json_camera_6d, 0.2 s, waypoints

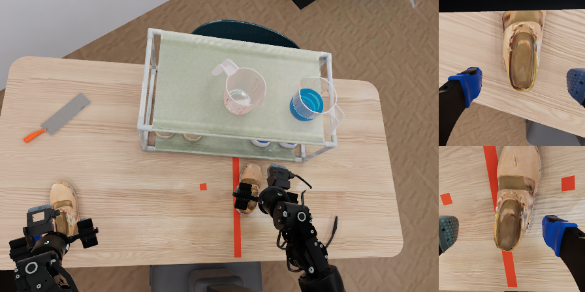R 91 125 788, -29 -6 96, 93 22 29, 86. L -363 194 702, -32 -10 94, 93 -23 30, 88. Camera 864, 17 -27 -95
{"right": {"position": [0.091, 0.125, 0.788], "rotation": [0.230, -0.973, 0.011, 0.929, 0.223, 0.295], "gripper": 0.086}, "left": {"position": [-0.363, 0.194, 0.702], "rotation": [-0.186, -0.968, -0.166, 0.928, -0.229, 0.295], "gripper": 0.088}}

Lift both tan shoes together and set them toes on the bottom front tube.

{"right": {"position": [0.083, 0.146, 0.825], "rotation": [0.228, -0.974, -0.014, 0.927, 0.212, 0.311], "gripper": 0.091}, "left": {"position": [-0.373, 0.192, 0.732], "rotation": [-0.217, -0.963, -0.162, 0.937, -0.252, 0.242], "gripper": 0.087}}
